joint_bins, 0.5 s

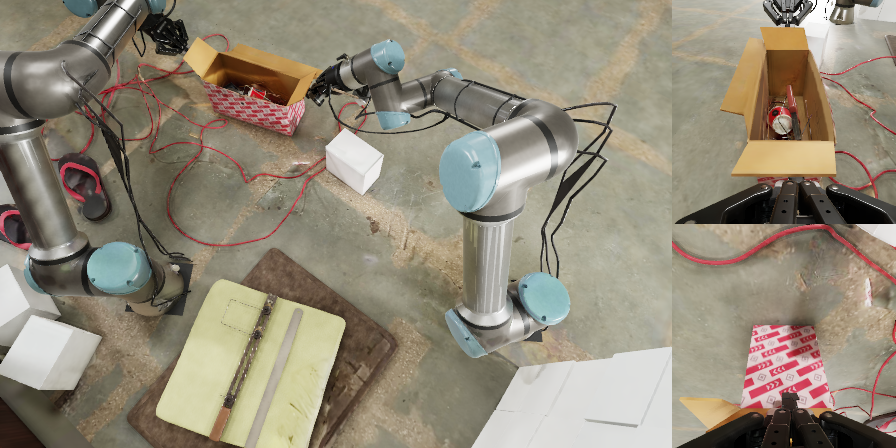R joints 117 -59 94 -160 -59 -36, 551 103 166, 20 67 -71, -96 30 1, 1. L joints 92 -54 71 -88 -132 -63, 656 457 171, -21 -67 -71, -96 30 1, 0. Camera -221 -20 1099, 38 2 -93, 7 -100 1

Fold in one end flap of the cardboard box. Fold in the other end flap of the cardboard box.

139 149 94 135 121 139 1 111 114 150 105 124 106 0
